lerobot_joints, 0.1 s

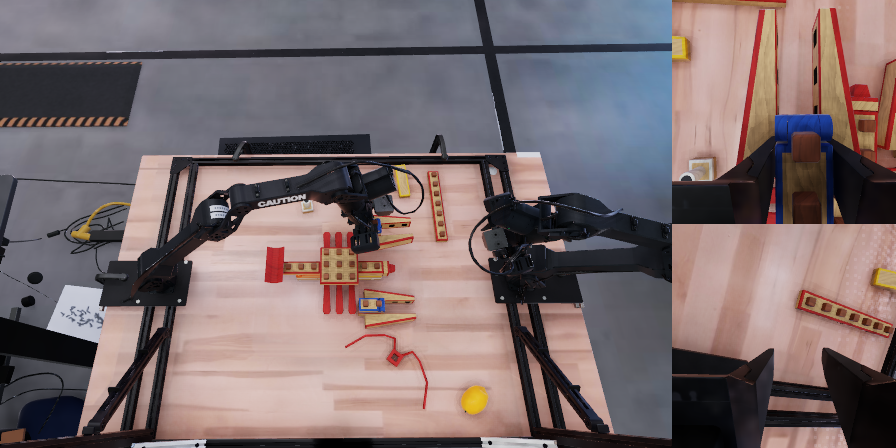R joints -12 37 44 -77 12 -33, 62 -350 157, 27 27 -92, 90 27 34, 32. L joints 13 138 135 -66 6 8, 102 -73 131, -2 -37 -93, -100 -5 4, 31. Camera -301 15 1024, 42 0 -91, -1 -100 0
{"right_j1.pos": -12.2, "right_j2.pos": 37.2, "right_j3.pos": 43.8, "right_j4.pos": -77.2, "right_j5.pos": 12.0, "right_j6.pos": -32.7, "right_grip.pos": 41, "left_j1.pos": 12.8, "left_j2.pos": 137.5, "left_j3.pos": 134.6, "left_j4.pos": -66.2, "left_j5.pos": 6.1, "left_j6.pos": 8.1, "left_grip.pos": 39}

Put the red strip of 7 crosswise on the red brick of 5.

{"right_j1.pos": -23.2, "right_j2.pos": 39.8, "right_j3.pos": 43.7, "right_j4.pos": -73.9, "right_j5.pos": 7.6, "right_j6.pos": -42.2, "right_grip.pos": 39, "left_j1.pos": 13.1, "left_j2.pos": 138.6, "left_j3.pos": 134.9, "left_j4.pos": -65.9, "left_j5.pos": 6.2, "left_j6.pos": 9.7, "left_grip.pos": 0}
